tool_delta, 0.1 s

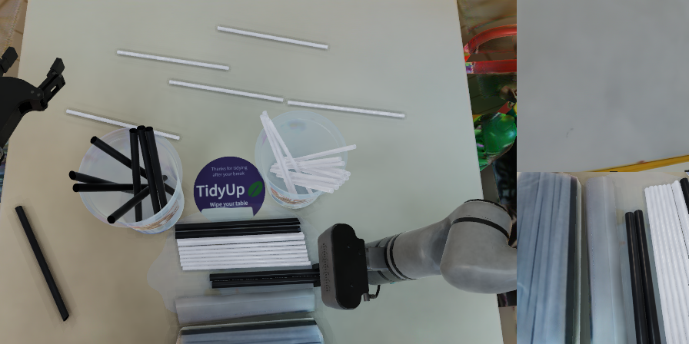R 99 835 83, -39 92 -2, -5 0 100, 22. L -307 646 346, 25 26 93, 97 -1 -25, 64. Camera 849, 0 96 29, 100 0 0

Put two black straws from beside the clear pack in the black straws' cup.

R504499487500500501496
